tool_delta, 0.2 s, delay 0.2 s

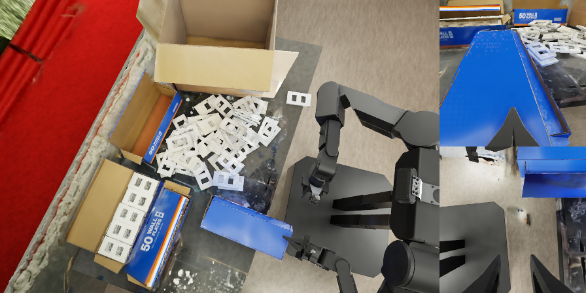R 346 1124 89, -18 83 -53, -94 1 34, 29. L 256 1159 -72, -86 23 45, 47 1 88, 0. Camera 1263, -1 97 26, 100 1 0

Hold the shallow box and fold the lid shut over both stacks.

R500500500500500500501 L522500481500499499514
